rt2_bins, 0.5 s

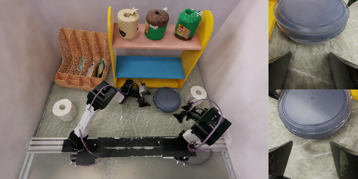R 207 -326 46, 69 62 -37, 63 -77 -11, 90. L 313 -137 18, -10 -98 -15, -99 10 2, 90. Camera -175 24 944, 52 -5 -85, -2 -100 4

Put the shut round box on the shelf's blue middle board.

0 131 129 115 137 112 130 1 128 127 128 128 128 128 0
